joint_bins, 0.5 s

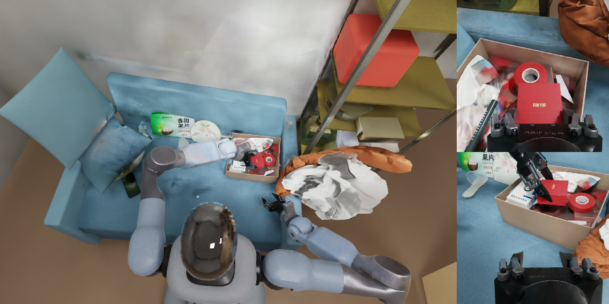R joints 22 -2 -97 129 69 -2 16, 396 -235 162, 69 37 -62, 47 -88 0, 60. L joints -32 -82 89 -66 -81 23 16, 600 -170 152, 23 -56 -79, -96 -25 -11, 67. Camera -105 -42 1425, 51 2 -86, 8 -100 2

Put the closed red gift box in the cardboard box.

128 128 128 128 128 128 128 148 137 128 123 132 136 129 128 140
